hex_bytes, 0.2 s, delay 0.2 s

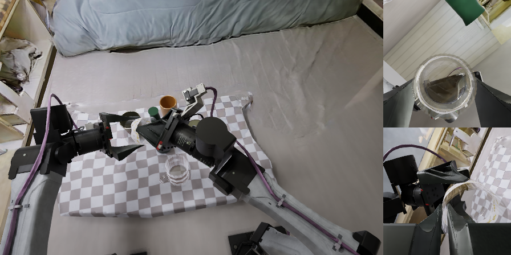R -122 421 234, -83 0 55, 30 84 45, 6. L -147 463 247, 79 39 48, -13 -66 74, 71. Camera 755, 0 87 49, 100 0 0

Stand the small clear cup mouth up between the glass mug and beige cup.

7FE804801800800800FFF7FE8008058077FC806000
